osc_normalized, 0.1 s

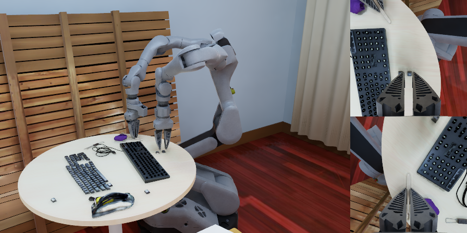R 324 88 14, 0 0 -100, 57 82 0, 9. L 151 275 32, 2 0 -100, -94 -33 -2, 27. Base. Camera 102 1923 809, -1 -94 -34, -100 1 0

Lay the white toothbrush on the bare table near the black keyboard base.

[0.000, 0.000, 0.000, 0.000, 0.000, 0.000, 0.93, 0.045, 0.012, 0.064, -0.004, -0.007, 0.008, 0.53, 0.000, 0.000, 0.000]
